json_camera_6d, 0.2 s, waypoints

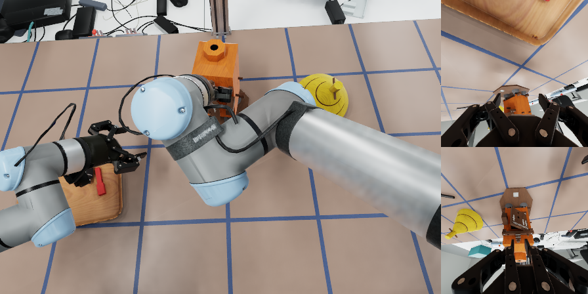R -33 -132 653, 14 -27 95, -98 -14 11, 27. L -230 -14 775, 53 -18 82, -59 -78 21, 88. Camera 798, -5 -42 -91
{"right": {"position": [-0.033, -0.132, 0.653], "rotation": [-0.100, 0.955, 0.280, -0.985, -0.136, 0.109], "gripper": 0.027}, "left": {"position": [-0.230, -0.014, 0.775], "rotation": [-0.602, 0.602, 0.524, -0.593, -0.777, 0.211], "gripper": 0.088}}

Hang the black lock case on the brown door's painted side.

{"right": {"position": [-0.033, -0.132, 0.653], "rotation": [-0.100, 0.955, 0.280, -0.985, -0.136, 0.110], "gripper": 0.027}, "left": {"position": [-0.250, -0.002, 0.781], "rotation": [-0.641, 0.586, 0.495, -0.551, -0.801, 0.235], "gripper": 0.088}}
